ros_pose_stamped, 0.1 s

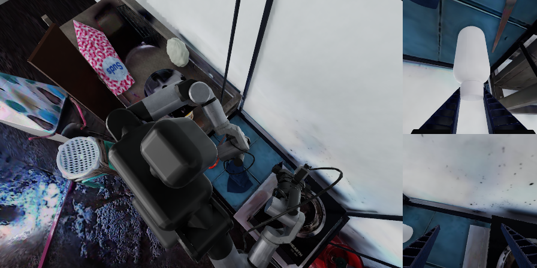R 437 -319 240, 79 21 -57, 25 -97 -1, 103. L 401 -34 147, 47 17 -87, -34 94 0, 37. Camera 37 -144 1196, 20 22 -95, 75 -66 0
right_pose: {position: {x: 0.4373, y: -0.3194, z: 0.2397}, orientation: {x: -0.880, y: -0.110, z: -0.458, w: 0.064}}
right_gripper: {position: 0.1034}
left_pose: {position: {x: 0.4008, y: -0.0338, z: 0.1466}, orientation: {x: -0.168, y: 0.952, z: 0.043, w: 0.253}}
left_gripper: {position: 0.0374}

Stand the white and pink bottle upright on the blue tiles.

left_pose: {position: {x: 0.4007, y: -0.0341, z: 0.1467}, orientation: {x: -0.168, y: 0.952, z: 0.043, w: 0.253}}
left_gripper: {position: 0.0000}
